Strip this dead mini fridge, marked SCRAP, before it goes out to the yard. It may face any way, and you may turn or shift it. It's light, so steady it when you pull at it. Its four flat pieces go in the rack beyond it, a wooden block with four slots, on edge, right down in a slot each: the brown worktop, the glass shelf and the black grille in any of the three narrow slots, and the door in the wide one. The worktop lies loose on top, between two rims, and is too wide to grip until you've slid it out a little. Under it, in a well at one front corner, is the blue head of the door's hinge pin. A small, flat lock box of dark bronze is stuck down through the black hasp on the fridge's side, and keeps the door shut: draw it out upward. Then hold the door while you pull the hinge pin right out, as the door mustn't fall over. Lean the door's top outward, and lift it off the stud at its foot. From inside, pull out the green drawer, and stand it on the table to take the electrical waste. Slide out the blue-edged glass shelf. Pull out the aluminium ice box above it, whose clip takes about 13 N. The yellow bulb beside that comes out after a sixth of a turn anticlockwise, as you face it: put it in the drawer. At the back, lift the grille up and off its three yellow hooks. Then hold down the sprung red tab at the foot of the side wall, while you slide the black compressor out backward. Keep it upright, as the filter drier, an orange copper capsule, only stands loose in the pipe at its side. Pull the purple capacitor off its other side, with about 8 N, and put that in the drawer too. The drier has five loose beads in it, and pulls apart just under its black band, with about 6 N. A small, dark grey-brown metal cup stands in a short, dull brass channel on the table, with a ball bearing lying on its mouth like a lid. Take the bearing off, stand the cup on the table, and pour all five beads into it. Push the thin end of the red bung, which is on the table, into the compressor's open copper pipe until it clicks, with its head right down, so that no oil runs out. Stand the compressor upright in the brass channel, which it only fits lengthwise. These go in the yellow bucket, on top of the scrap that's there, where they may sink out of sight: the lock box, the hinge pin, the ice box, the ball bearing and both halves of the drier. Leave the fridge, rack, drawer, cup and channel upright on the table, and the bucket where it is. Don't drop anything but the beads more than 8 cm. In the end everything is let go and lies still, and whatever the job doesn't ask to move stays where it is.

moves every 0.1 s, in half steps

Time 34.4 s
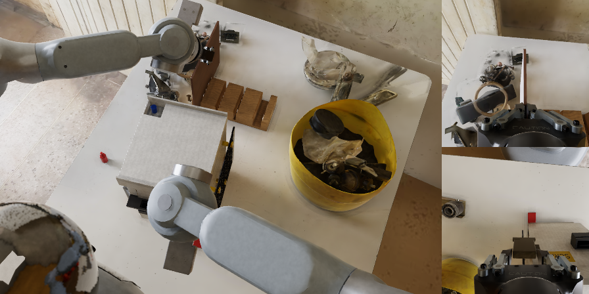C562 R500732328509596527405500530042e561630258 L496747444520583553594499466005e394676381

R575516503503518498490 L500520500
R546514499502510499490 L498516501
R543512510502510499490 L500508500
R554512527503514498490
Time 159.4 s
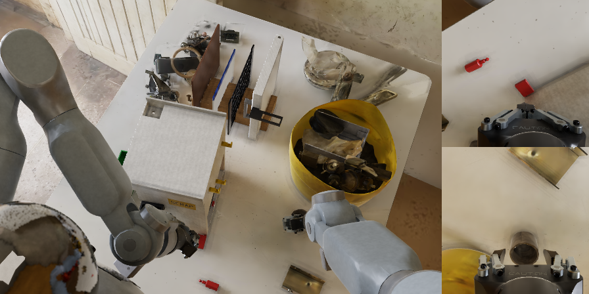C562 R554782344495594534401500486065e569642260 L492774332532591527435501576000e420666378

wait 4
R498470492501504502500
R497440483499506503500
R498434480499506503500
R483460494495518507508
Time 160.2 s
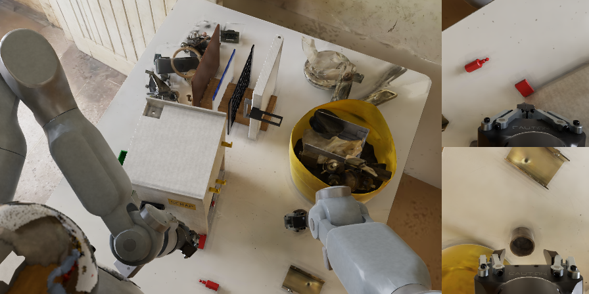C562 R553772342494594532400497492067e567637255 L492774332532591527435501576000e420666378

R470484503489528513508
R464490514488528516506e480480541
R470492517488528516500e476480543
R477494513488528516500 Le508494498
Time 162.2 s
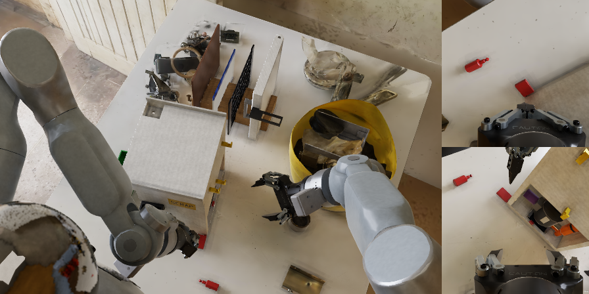C562 R525766350445581520469458585074e563639274 L492774332532591527435501576000e421665378

R486502503488522523500e538548478
R478496510490522527500
R479494512488522528500
R482498508488520528500e530552483 L500526500
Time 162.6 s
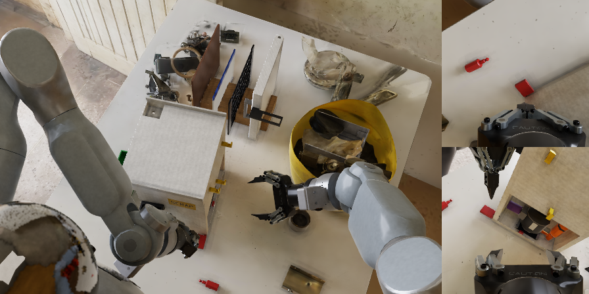C562 R521765352433571523492462592074e568647272 L492775332533590527435501576000e421666378

R487502505488518523500e535558473 L497548499
R488498507492514518500 L493548500
R485494511492512518500 L498532501
R483496510487516526500e523554484 L501524502
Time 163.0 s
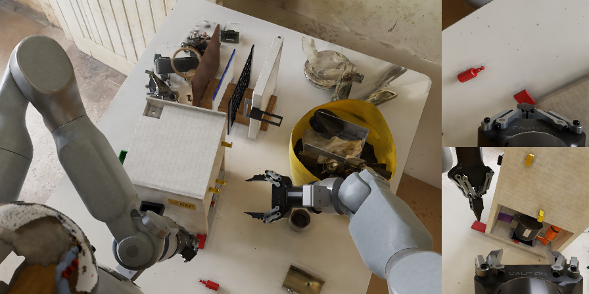C562 R517764353425561526508470595074e573656269 L492782332533591527435501576000e424670378

R480500509485516530500e528568480 L500520500e500532504
R480498509485516530500 L500516500e497534506
R481496511484514525500 L501512502
R486498508485510522500e512550493 L502508503
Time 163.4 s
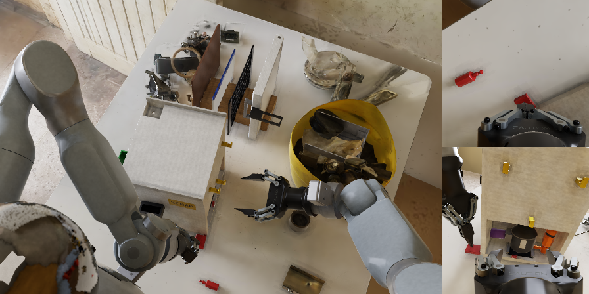C562 R513763355417549527523484596074e576666268 L492785332533591527435501576000e424675379

R487500505488508519500e514552488 L499508503
R491498508489508518500 L498512501
R488498507487506517500 L498514501
R489500509487506517500 L498514501e499524503
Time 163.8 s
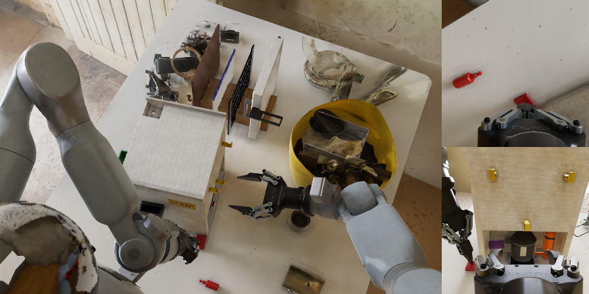C562 R510762356413540528529497596074e577673268 L492787332533590527435501576000e424676379

R491500505493504511500e505536493 L498510501e497524502
Re506526487 L497508499
R499496503 L496508500
L496508500
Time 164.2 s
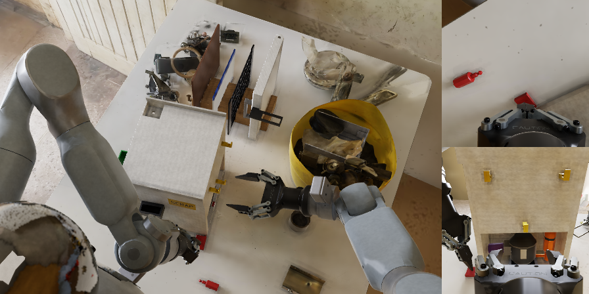C562 R510762357412537528530500595074e578677268 L492787332533590527435501576000e424677379

L496508500
L496508500
L496508500
L496508500
L496508500
L496508500
L496508500
L496508500
L496508500
L496508500
R474510508 L496508500
R446522515 L496508500
R438522512 L496508500
R449518511 L496508500
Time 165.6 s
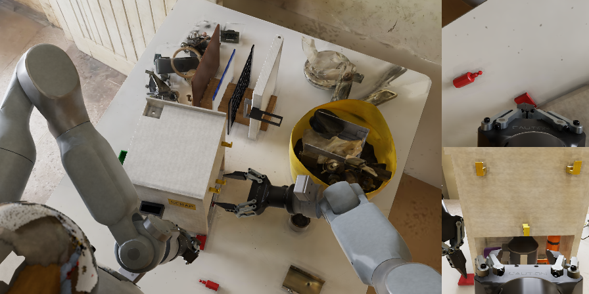C562 R501766359412538529531500595074e577679272 L492787332533590527435501576000e424677379

R454518512e496528514 L496508500
R453518511e496530514 L496508500
R452514513 L496508500
R470508508498498501460 L496508500
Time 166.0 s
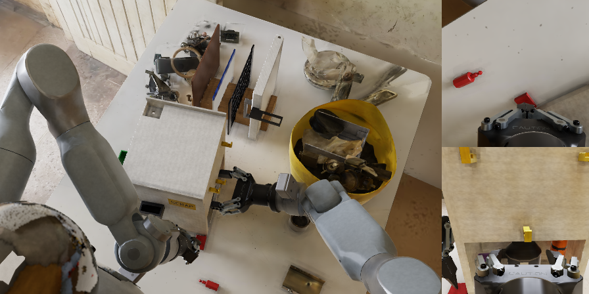C562 R493770362412538528530500595068e576683275 L492787332533590527435501576000e424677379

R488502500498498501460 L496508500
R501500502500500500460 L496508500
R501500502500500500460 L496508500
R501502502500500500460 L496508500
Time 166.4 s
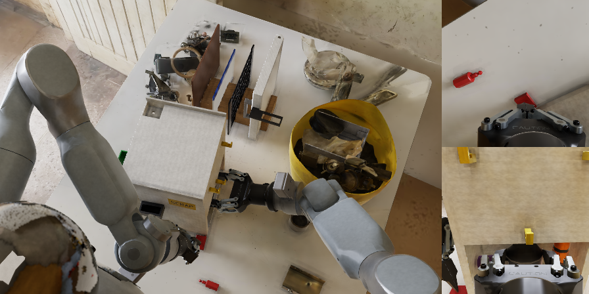C562 R492770362411537527530501595061e576683275 L492787332533590527435501576000e424677379

R501502502500500500460 L496508500
R512500500 L496508500
R523500496 L496508500
R537500493e508510474 L496508500
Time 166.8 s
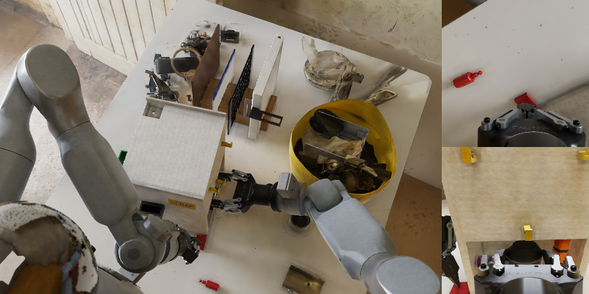C562 R495770361411538527530501596061e576683274 L492787332533590527435501576000e424677379

R542500492e511514471 L496508500
R543500491 L496508500
R542500492 L496508500
R538500494 L496508500
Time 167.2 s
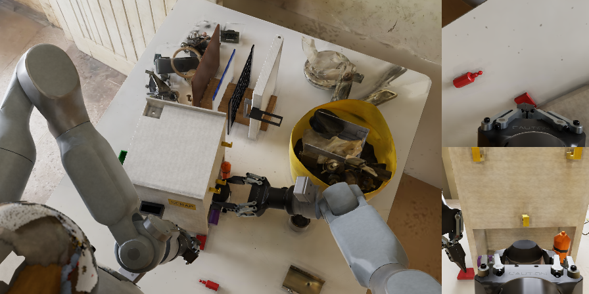C562 R503770359411538527529501596061e577685270 L492787332533590527435501576000e424677379

R521500497 L496508500
R518498499 L496508500
R520498498 L496508500
R522498499e504510484 L496508500
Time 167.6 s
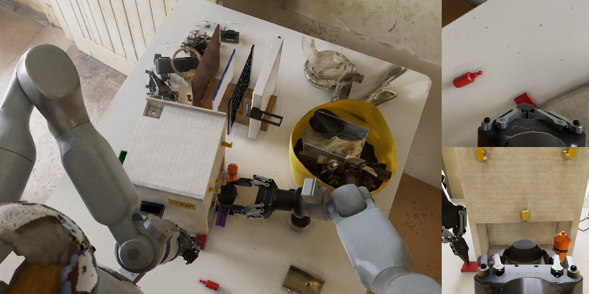C562 R507770357411538527529502596061e578685268 L492787332533590527435501576000e424677379

R517496502e504512484 L496508500
R515494503 L496508500
R514494504 L496508500
R515494503 L496508500
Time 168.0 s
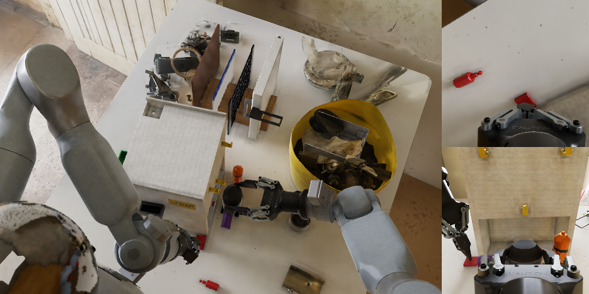C562 R510770357411538527529502596061e578687266 L492787332533590527435501576000e424677379

R509492504 L496508500
R506492506 L496508500
R501492506 L496508500
R501492506 L496508500
R499492505 L496508500
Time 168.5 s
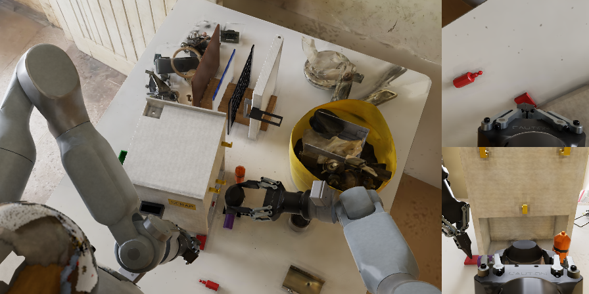C562 R511770357412538527530502596061e578687266 L492787332533590527435501576000e424677379

R499492505 L496508500
R500494504 L496508500
R500494504 L496508500
R500494504 L496508500
R500494504 L496508500
R500494504 L496508500
R499496503 L496508500
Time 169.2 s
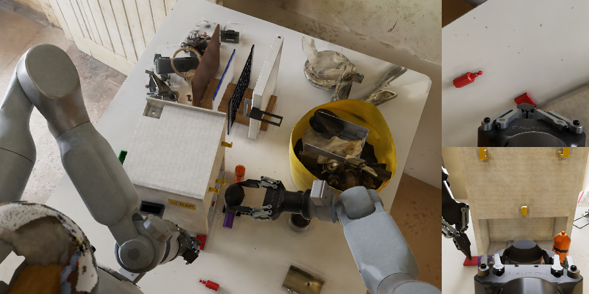C562 R511770357411538527530501595061e579687264 L492787332533590527435501576000e424677379

L496508500
L496508500
R507498484502516499490 L496508500
R512498465502534499490 L496508500
R511504443497536502490 L496508500
R499504438497534502490 L496508500
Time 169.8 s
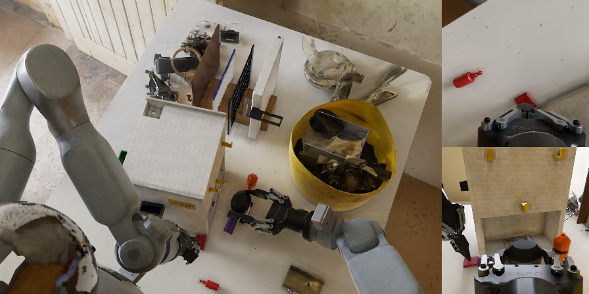C562 R515770352421538548552500586061e581684247 L492787332533590527435501576000e424677379

R502500446498536501490 L496508500
R501498444499536503490 L496508500
R501500444498534501490 L496508500
R501502444497534502490 L496508500
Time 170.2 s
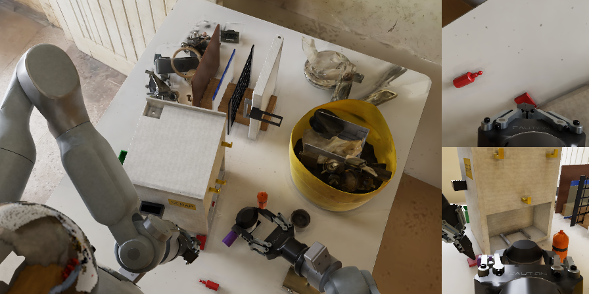C562 R519769343438539568573499568061e578683224 L492787332533590527435501576000e423677379

R499500454499530503490 L496478500
R495504459499524503490 L496448500
R495508464497522502490 L503426501
R494506473497514502490 L503450498
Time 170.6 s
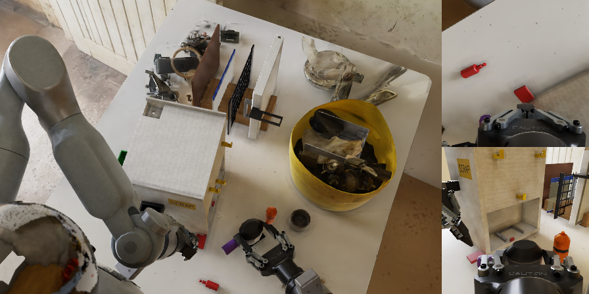C562 R521769336451538578585500553061e574683210 L492777332532591527435501576000e421672379

R488516484 L522468483493506508536
R492528491 L535474469489508518536
R492534491 L551468473491508512529
R496524493 L532482487494504506510
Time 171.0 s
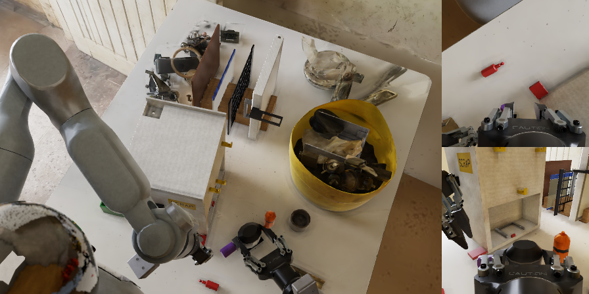C562 R520773336452538579585500552061e574684211 L497772326525595519439500579035e426669378

R494512494 L528486496494502506500
R494508494 L526488492494504510500e522482490
R494506494 L533484497495504507500e524480489
R494506494 L526488497496502505500
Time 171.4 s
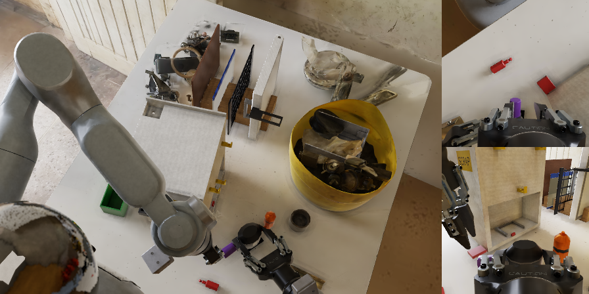C562 R520773336452538579585500552061e574684211 L502770324519597514441500581036e429667376

R494506494 L521490500496500505500
R494506494 L517492497498502504500
R494506494 L516492500498502504500
R495506496 L514494497
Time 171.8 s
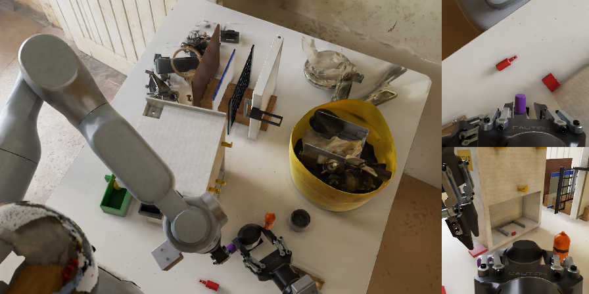C562 R520773335452539579585500552061e574684211 L504769323516598511443500582036e432666375

R496504498 L516492500498502504500
L511494499e508486493
L509496504e504486495
hold
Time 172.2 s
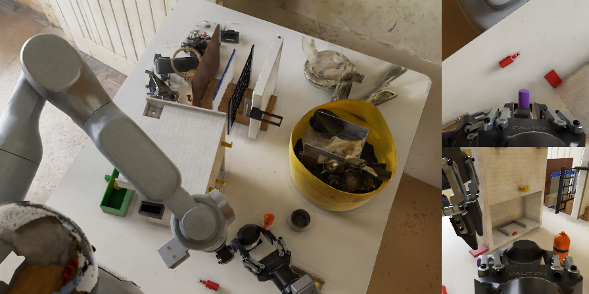C562 R520774335452538579585500552061e575684212 L506768322515598510443500582036e433665374

hold
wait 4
L502528503
L503554505500498500500
L499550503
